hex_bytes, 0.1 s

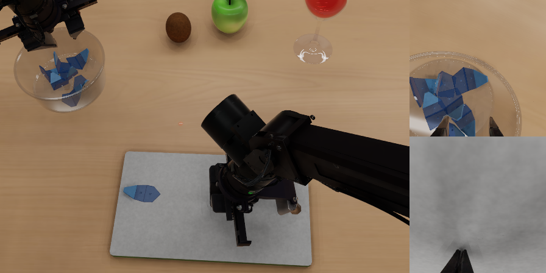R -10 698 261, -36 93 2, 9 5 -99, 0. L -273 624 542, 2 95 30, 93 -13 34, 31. Camera 722, -3 88 48, 100 4 0

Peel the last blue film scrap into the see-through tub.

800800800800800800FFF75F80B7A88127BE8465BE
